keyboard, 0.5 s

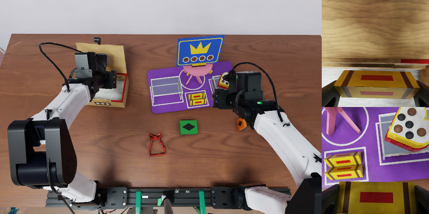R 245 669 297, -8 83 55, 100 8 2, 71. L -219 692 392, 5 79 61, 100 0 -8, 71. Camera 793, 1 94 35, 100 -1 0

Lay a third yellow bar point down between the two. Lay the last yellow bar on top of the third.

R> a47 f16 w25 i8 q4 l2 x41 L> x41
